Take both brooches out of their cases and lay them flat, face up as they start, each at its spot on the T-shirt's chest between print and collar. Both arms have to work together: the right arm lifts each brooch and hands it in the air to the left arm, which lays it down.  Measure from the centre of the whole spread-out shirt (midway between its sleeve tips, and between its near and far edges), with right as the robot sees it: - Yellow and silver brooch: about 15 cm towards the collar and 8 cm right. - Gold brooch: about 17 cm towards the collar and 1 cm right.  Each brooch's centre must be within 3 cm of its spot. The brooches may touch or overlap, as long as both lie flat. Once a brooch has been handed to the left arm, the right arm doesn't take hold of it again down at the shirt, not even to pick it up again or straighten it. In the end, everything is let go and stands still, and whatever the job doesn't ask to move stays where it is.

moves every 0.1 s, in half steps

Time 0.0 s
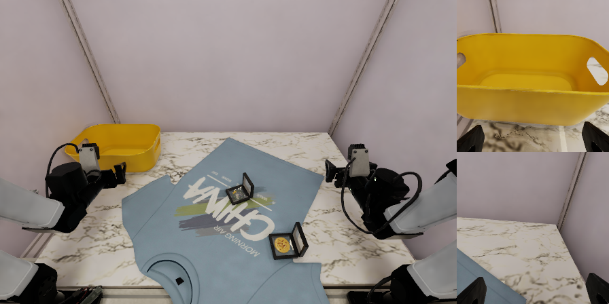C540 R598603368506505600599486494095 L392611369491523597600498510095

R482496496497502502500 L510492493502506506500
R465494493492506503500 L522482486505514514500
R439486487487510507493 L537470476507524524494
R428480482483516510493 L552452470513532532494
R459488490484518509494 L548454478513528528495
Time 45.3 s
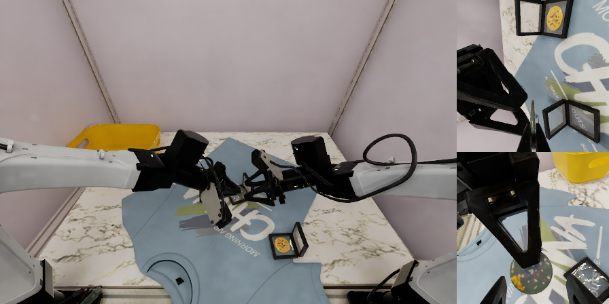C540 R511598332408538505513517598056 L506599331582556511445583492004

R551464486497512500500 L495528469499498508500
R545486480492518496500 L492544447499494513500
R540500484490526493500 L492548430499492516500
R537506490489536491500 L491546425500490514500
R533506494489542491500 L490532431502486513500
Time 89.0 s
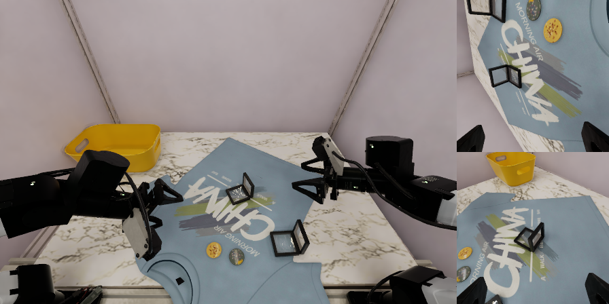C540 R547589337421539548554507584093 L461602316566569530437572472094

done
